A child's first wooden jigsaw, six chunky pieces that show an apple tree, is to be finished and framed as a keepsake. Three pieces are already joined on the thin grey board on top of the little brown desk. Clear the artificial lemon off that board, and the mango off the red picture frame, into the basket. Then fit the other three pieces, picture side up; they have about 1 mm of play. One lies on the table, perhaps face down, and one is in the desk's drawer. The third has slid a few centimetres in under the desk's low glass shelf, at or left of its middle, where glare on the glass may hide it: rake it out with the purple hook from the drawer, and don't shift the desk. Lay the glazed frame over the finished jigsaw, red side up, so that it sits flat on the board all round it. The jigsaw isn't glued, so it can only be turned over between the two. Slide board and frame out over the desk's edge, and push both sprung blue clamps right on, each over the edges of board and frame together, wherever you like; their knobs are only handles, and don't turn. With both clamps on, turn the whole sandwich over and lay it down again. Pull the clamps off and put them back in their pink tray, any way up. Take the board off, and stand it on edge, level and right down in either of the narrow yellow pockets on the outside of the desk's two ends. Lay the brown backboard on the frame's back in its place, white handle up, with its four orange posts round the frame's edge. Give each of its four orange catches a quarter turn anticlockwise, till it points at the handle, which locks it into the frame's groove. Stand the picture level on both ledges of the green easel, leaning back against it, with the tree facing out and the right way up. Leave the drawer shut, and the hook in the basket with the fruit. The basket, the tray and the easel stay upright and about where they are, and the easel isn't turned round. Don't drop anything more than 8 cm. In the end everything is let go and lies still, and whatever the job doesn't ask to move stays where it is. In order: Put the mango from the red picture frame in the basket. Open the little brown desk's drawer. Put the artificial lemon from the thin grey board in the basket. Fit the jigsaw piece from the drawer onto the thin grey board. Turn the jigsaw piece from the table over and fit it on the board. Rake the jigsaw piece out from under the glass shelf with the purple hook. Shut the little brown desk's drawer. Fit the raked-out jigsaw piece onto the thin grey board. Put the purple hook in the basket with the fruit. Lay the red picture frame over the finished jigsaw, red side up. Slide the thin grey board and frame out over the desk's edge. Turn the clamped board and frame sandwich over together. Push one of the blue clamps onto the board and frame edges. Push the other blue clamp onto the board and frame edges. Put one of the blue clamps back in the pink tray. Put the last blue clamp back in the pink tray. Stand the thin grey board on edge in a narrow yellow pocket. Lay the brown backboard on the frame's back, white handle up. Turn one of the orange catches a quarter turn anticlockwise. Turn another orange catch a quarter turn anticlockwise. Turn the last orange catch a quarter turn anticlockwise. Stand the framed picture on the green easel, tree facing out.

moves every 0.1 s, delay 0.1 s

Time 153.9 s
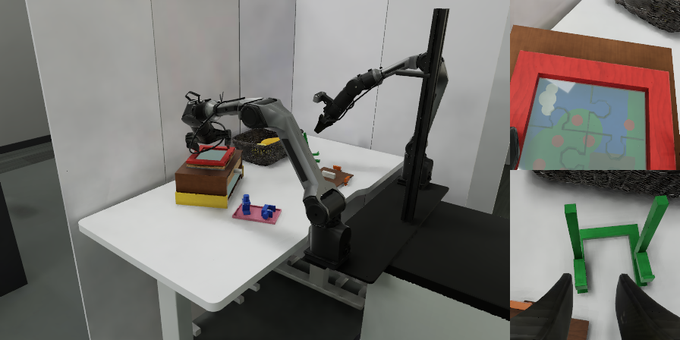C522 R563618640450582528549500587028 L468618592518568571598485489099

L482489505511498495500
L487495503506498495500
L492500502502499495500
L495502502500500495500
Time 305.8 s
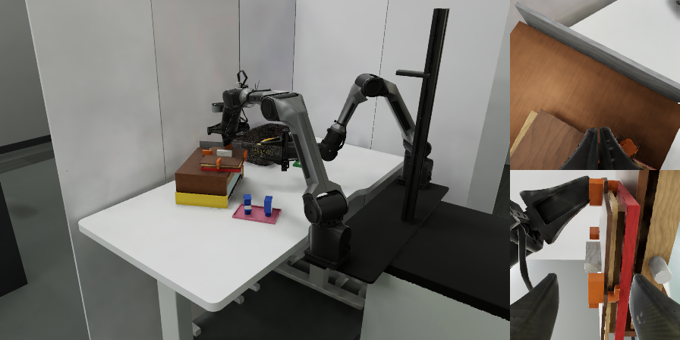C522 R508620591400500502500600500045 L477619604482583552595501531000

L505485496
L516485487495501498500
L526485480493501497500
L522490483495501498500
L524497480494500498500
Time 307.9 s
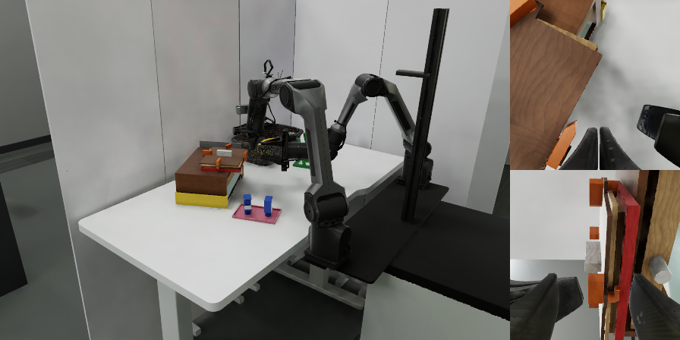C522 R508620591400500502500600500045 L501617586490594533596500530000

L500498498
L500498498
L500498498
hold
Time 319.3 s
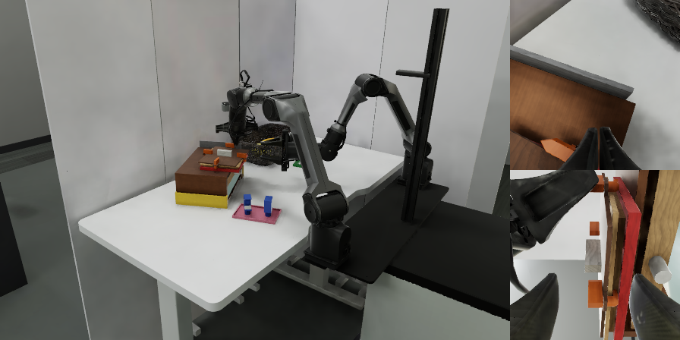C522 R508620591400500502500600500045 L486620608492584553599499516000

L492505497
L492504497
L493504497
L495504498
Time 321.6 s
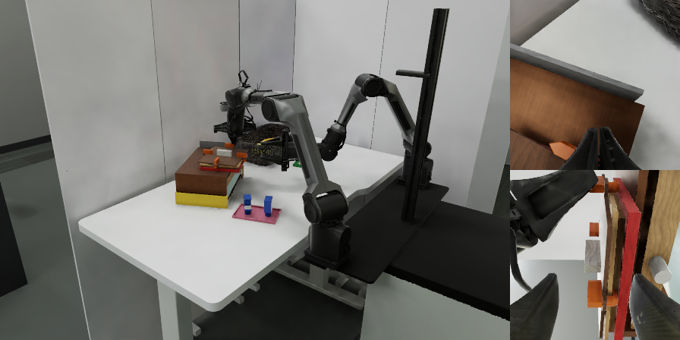C522 R508620591400500502500600500045 L485620608491584554599500516000

L517501494
L515502491
L512503488
L511503491498501497500
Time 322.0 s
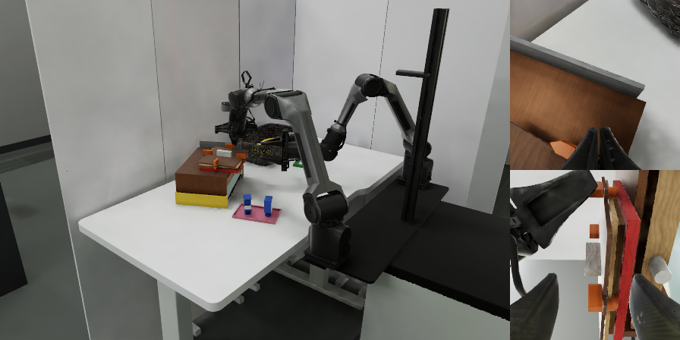C522 R508620591400500502500600500045 L485619606487582556598502520000

L511502494498501497500
L508503496497501497500
L505504497497501497500
L503504498497501497500
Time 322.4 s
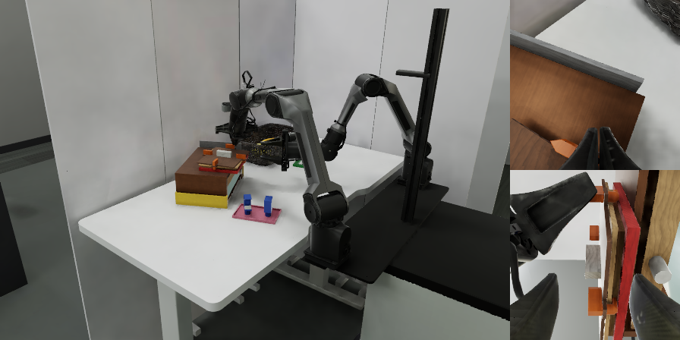C522 R508620591400500502500600500045 L485619605487582556598503520000

L501503499497501497500
L498503499497501497500
L496503499498501497500
L494503499498501498500
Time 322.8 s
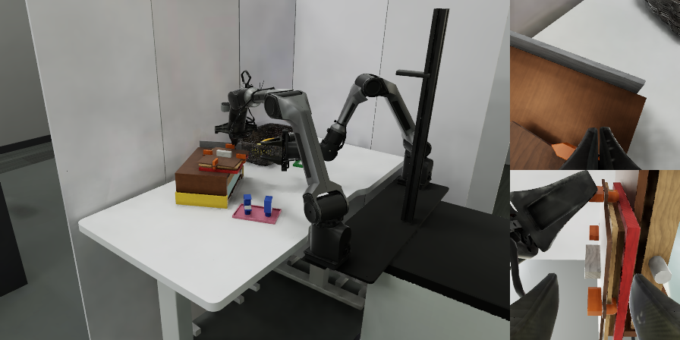C522 R508620591400500502500600500045 L485619606488583555598502519000

L494503499
L498502499
L503501499
L505500499498501498500
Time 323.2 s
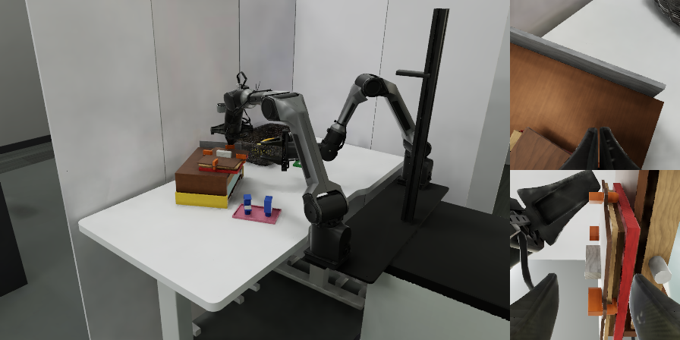C522 R508620591400500502500600500045 L481620606487583555598502520000

L505500499
L505500499
L506500499
L505500499
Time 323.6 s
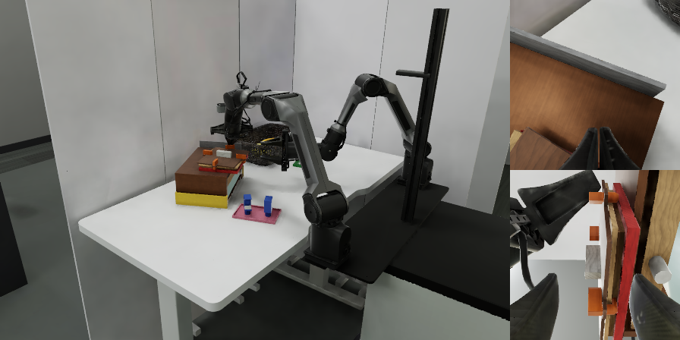C522 R508620591400500502500600500045 L481620606488583554598501520000

L505500499
L504500500
L504500500
L504500500
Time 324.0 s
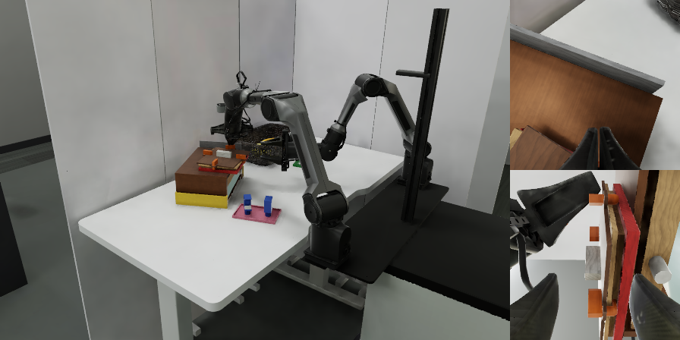C522 R508620591400500502500600500045 L482620606489584553598501519000

L503500501
L503500501
L498500500500503500500
L493500500500506500500
L492500498500506500500
L489499495501504501500
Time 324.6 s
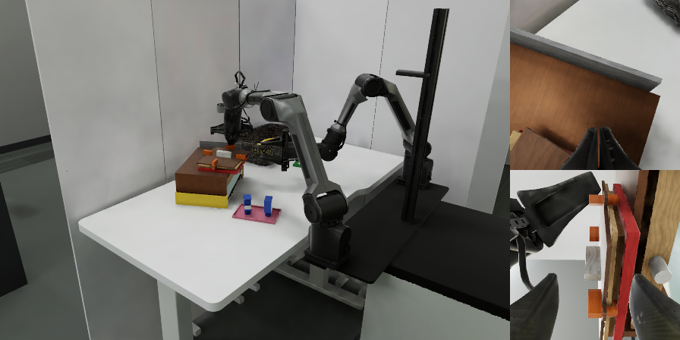C522 R508620591400500502500600500045 L482620606491584553599501517000

L489499492
L489500489
L492500488
L493500488
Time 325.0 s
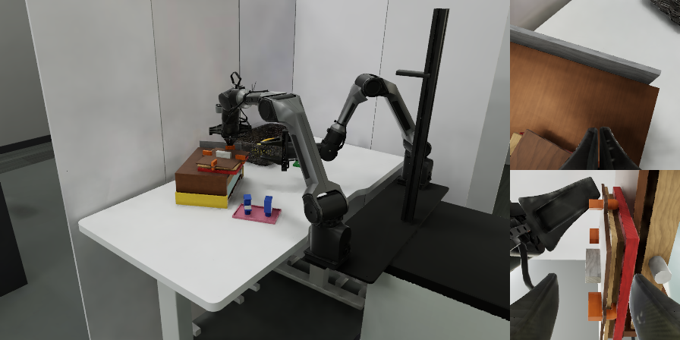C522 R508620591400500502500600500045 L482620604494584554599499512000

L494500491
L496501492
L499501494
L500501495
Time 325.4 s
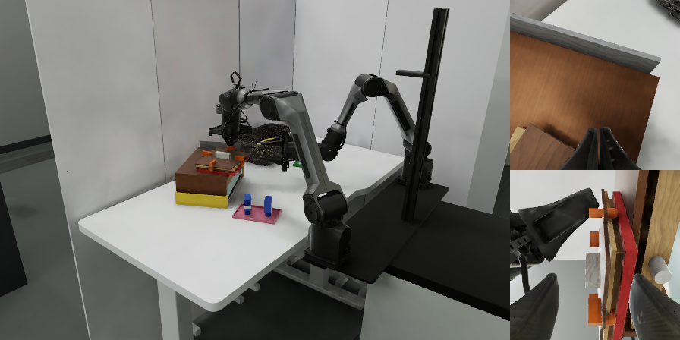C522 R508620591400500502500600500045 L482620602494584554599499513000

L499501496
L499501498
L498501499
L498501499
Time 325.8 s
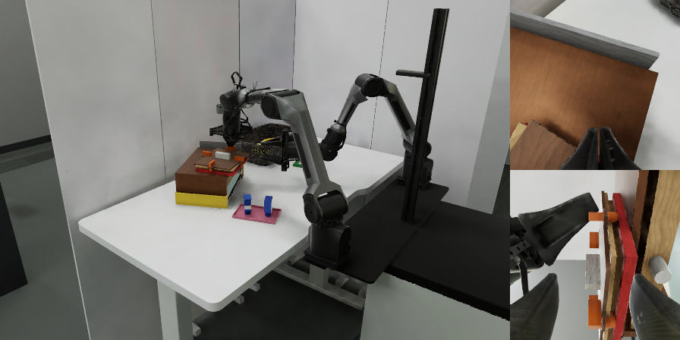C522 R508620591400500502500600500045 L482620601493584554599500513000

L498501499
L498501499
L498501499
L498501499
L498501499
L498501499
L494502500500504501500
L490503500499507501500
L489502497499507501500
L489502494500505502500
L491501492501502502500
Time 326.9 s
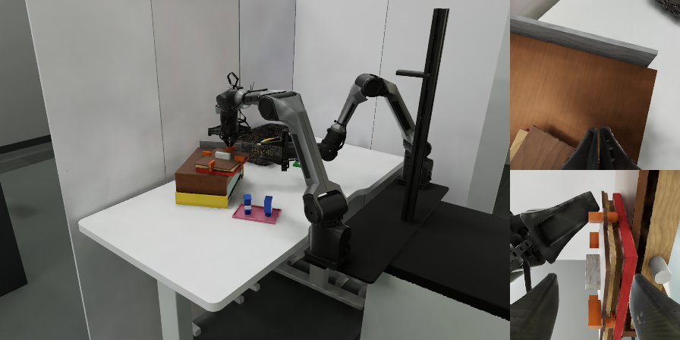C522 R508620591400500502500600500045 L481620601497584554600499507000

L493501492
L497497494
L499495494502500503500
L501495495502500503500
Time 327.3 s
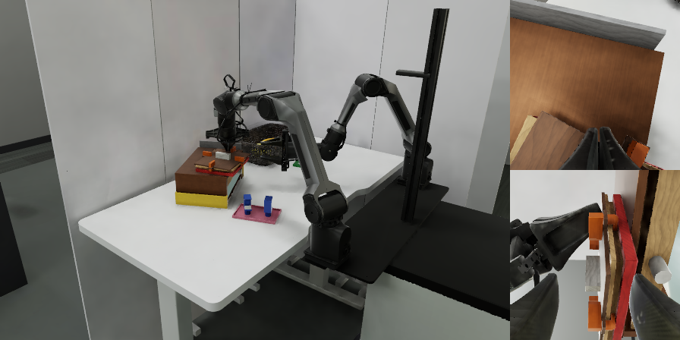C522 R508620591400500502500600500045 L480622598498585553600499505000

L503496496502500502500
L503495498502500502500
L501495500502500502500
L500495502502499502500
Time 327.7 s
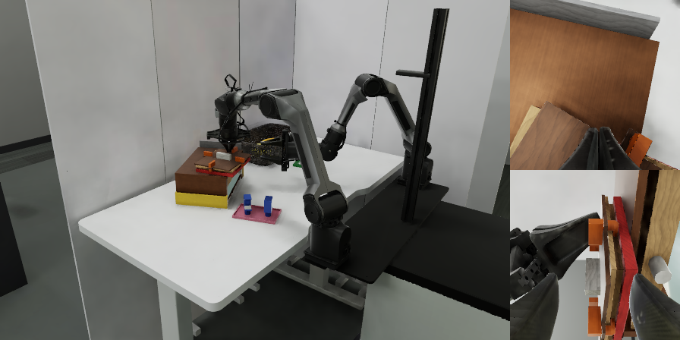C522 R508620591400500502500600500045 L481622596498585553600499505000

L499495502502499502500
L499495502502499502500
L499495502502500502500
L499495502502500502500
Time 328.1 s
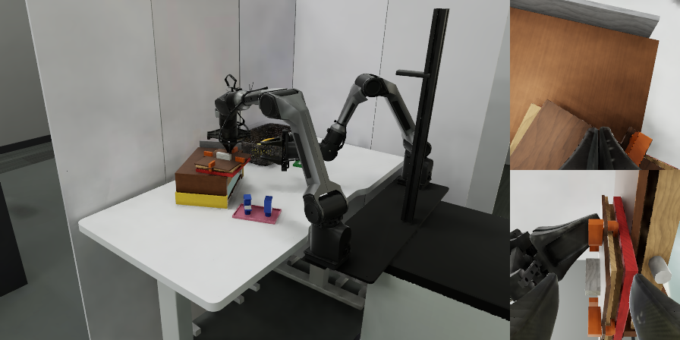C522 R508620591400500502500600500045 L481622595498585553600499505000

L499495502
L499496502
L499496502
L499496502
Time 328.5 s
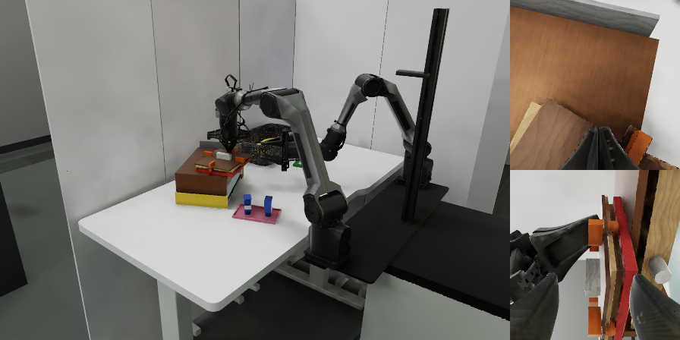C522 R508620591400500502500600500045 L482622595497585553600500505000

L499497502
L499497502
L499497502
L500497502
L500497502
L499497502
L500497502
L500497502
L499498502
L499498502
L500498502
L499498501
L499498501
L499498501
L499498501
L499498501
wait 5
R497503492500503500500 L497493498
R494506483500507500500 L496486498
R492508476500509500500 L498479497499498499500
R491508475500511500500 L501476495498497499500
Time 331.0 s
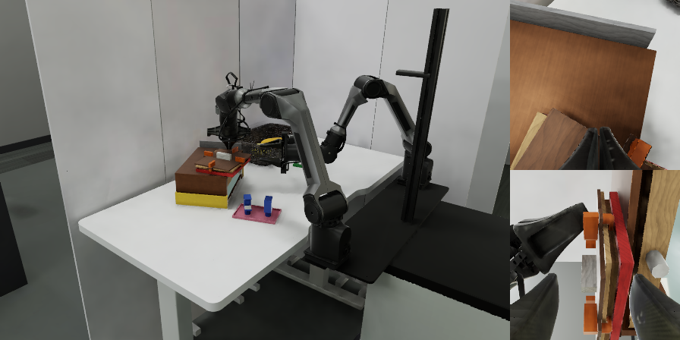C522 R507622587400501506500600499045 L481619597497584555600501505000

R491508477500511500500 L499484489498488498500
R491508478500512500500 L498491486498481498500
R494505486501508500500 L497498484498477497500
R497502494501505500500 L496502484498475498500
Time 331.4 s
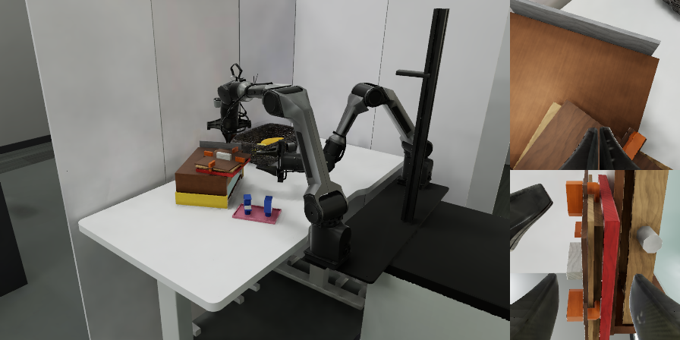C522 R504625579401501517501600499045 L481613594491584553598500517000

L495502484498474498500
R499498503 L495501484499474498500
R499498502 L495501483499474498500
R499498502 L496502482498474498500
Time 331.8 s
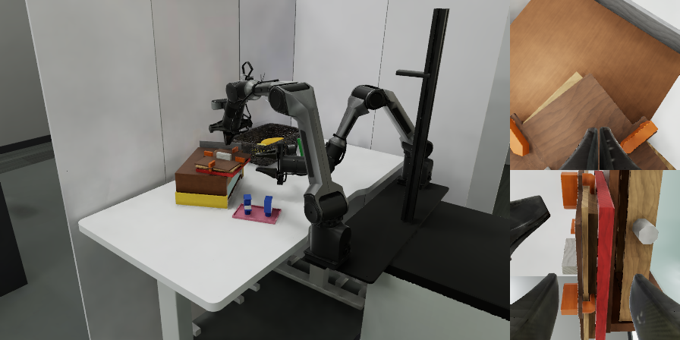C522 R504626577402501519501600499045 L480613590479586546590499544000

R499498501 L496502482498474498500
L496502482498474498500
L496503480497473498500
L496503480496473497500
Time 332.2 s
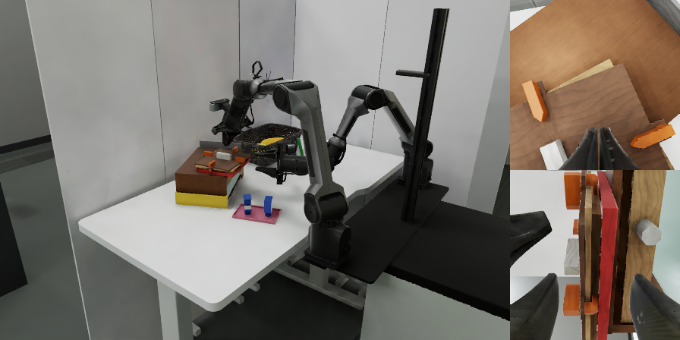C522 R503625577402501520501600500045 L478613586468587538574498567000

L497503480496475498500
L496502482497478498500
L496502485498481499500
L496502486498482499500
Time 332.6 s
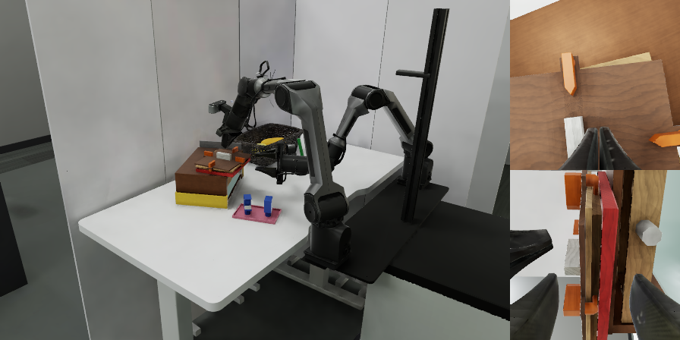C522 R503625577402501520501600500045 L478613581461588527555498584000

L497503486497483499500
L497504486497482499500
L497504489497487499500
L498504492497493499500
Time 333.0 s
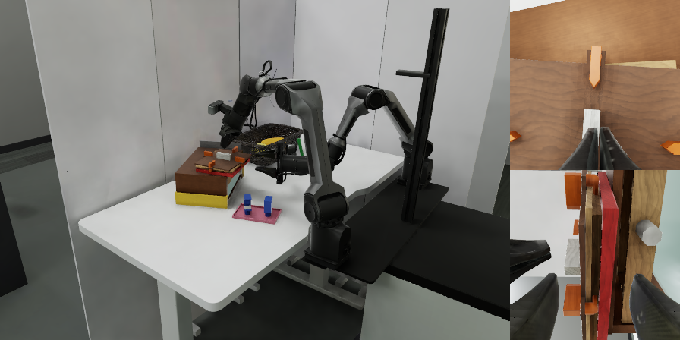C522 R503625577402501520501600500045 L477612579458588521541498591000

L498504494497497500500
L498504495497498500500
L499504495497498500500
L499504495497498500500
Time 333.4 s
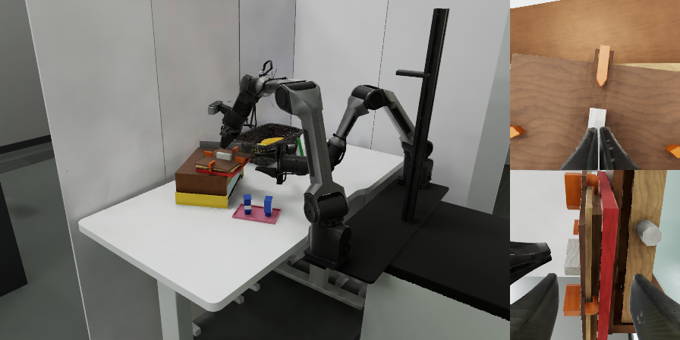C522 R503625577402501520501600500045 L477613578457589518536498593000

L499503496
L499502498
hold
hold
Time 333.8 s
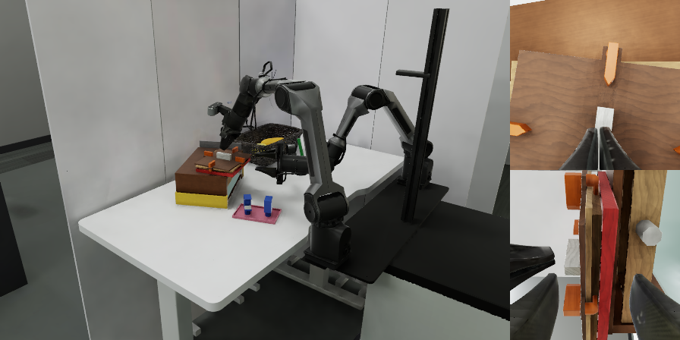C522 R503625577402501520501600500045 L476614577457589515534500594000

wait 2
L500500500500500500534
L500500500500500500534
L500500500500500500524
L500500500500500500505
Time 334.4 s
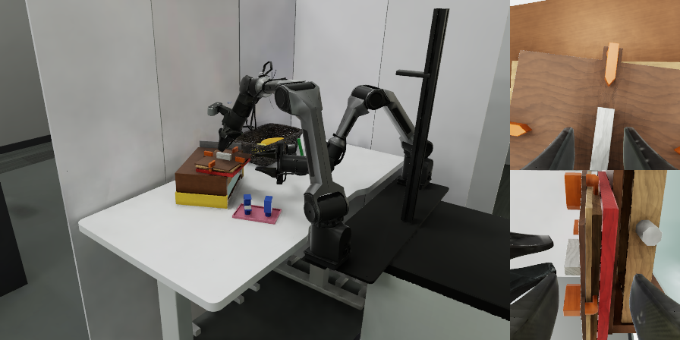C522 R503625577402501520501600500045 L476613577457589515534501594031

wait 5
L500505501
L500510501
L500510501
L501512502501501500500
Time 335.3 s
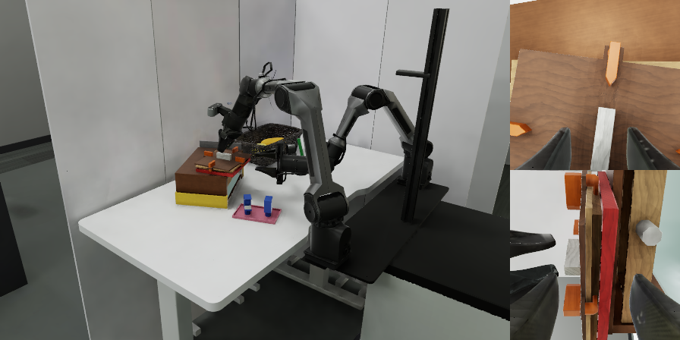C522 R503625577402501520501600500045 L476615577457589514534501594033

L501512503
L500512503
L500512503
L500512502
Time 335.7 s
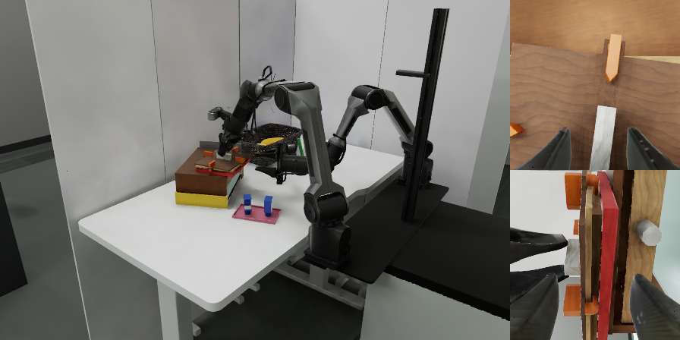C522 R503625577402501520501600500045 L477618577457589515534501594033

L500512502
L500510502
L501507502
L501504502
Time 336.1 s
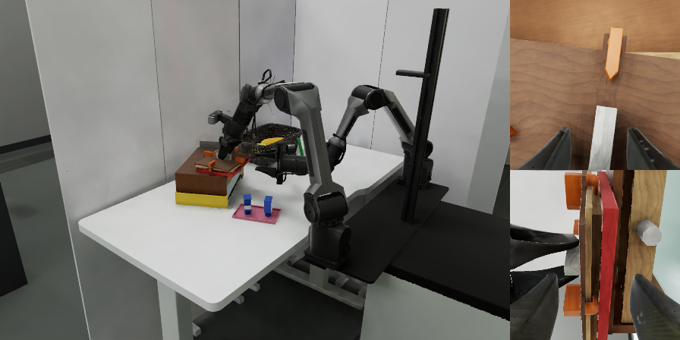C522 R503625577402501520501600500045 L477620577457589515534501594033

L501503502
L500503501
L500503501
L500502501
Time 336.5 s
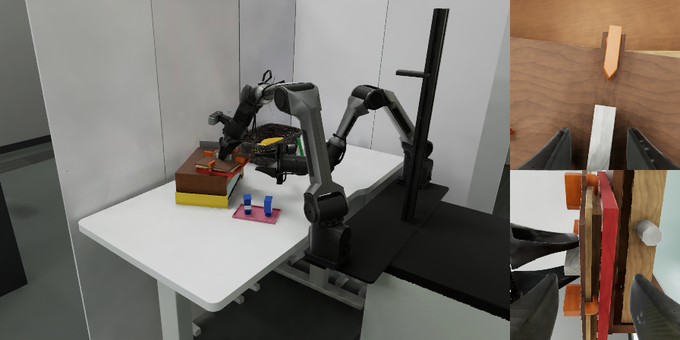C522 R503625577402501520501600500045 L477621577457589515534501594033

hold
hold
hold
hold
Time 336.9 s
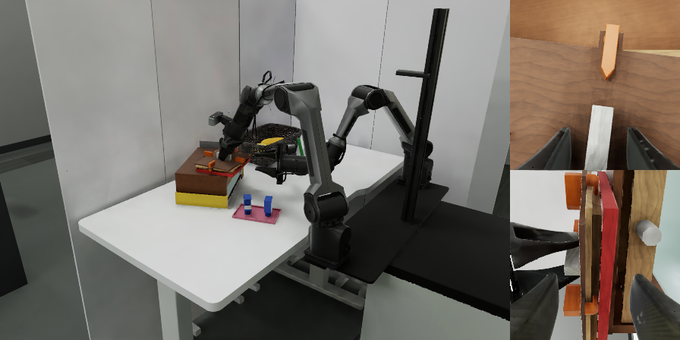C522 R503625577402501520501600500045 L477621577457589516535500594033

L500500500500500500474
L500500500500500500474
L499500500500500500486
hold
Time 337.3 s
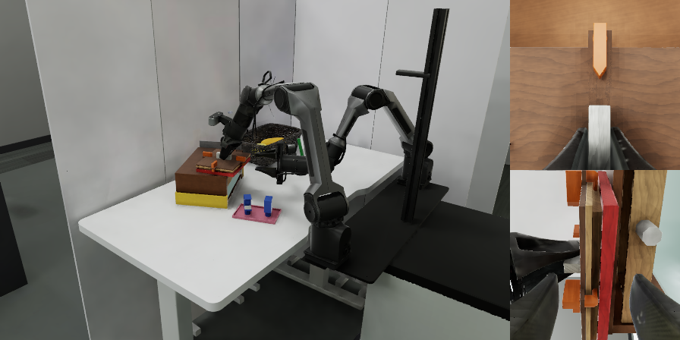C522 R503625577402501520501600500045 L477622577457589516535500594012

hold
hold
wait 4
R492505506500493499500 L500500500500500500539
R483510513499486498500 L500499500500500500539
